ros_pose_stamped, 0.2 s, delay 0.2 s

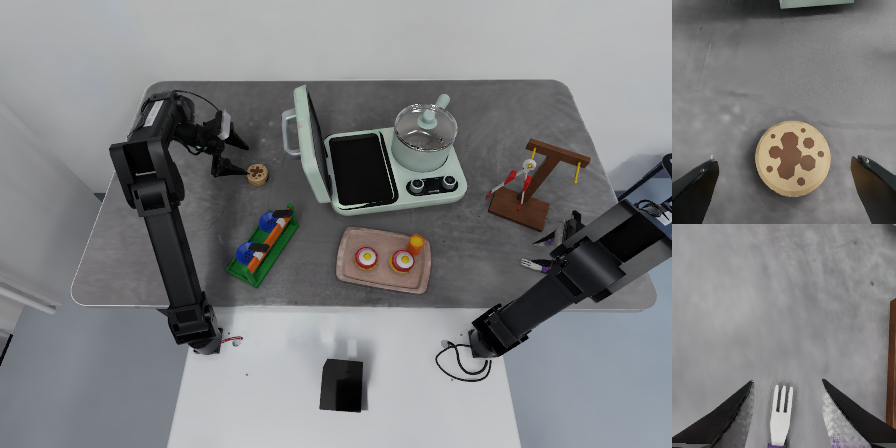R 184 -439 82, 28 49 -82, 95 -28 16, 39. L 452 271 77, 6 -70 -71, -100 -7 -2, 78. Camera -177 5 860, 49 2 -87, 2 -100 -1
right_pose: {position: {x: 0.1845, y: -0.4386, z: 0.0816}, orientation: {x: -0.750, y: -0.591, z: -0.276, w: 0.111}}
right_gripper: {position: 0.0391}
left_pose: {position: {x: 0.4521, y: 0.2708, z: 0.0771}, orientation: {x: 0.674, y: -0.634, z: 0.282, w: 0.252}}
left_gripper: {position: 0.0777}

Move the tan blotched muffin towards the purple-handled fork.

right_pose: {position: {x: 0.1638, y: -0.5119, z: 0.0587}, orientation: {x: -0.798, y: -0.528, z: -0.242, w: 0.159}}
right_gripper: {position: 0.0403}
left_pose: {position: {x: 0.4485, y: 0.2683, z: 0.0756}, orientation: {x: 0.673, y: -0.631, z: 0.280, w: 0.265}}
left_gripper: {position: 0.0782}
